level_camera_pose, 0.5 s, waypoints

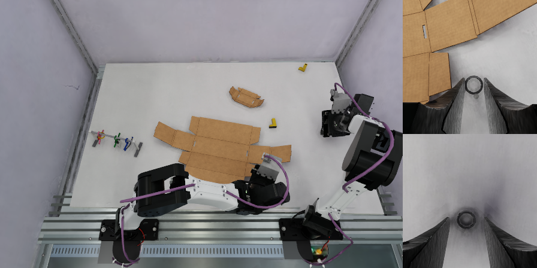R 467 927 538, -5 81 58, 100 0 9, 42. L 181 897 334, 36 50 79, 91 1 -42, 23. Camera 946, -3 87 50, 100 4 0
R617732385495581558600500509042 L545724333536550579591501458023

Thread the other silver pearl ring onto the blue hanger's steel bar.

R617727385495581559600500509000 L545720333536550579591500458000
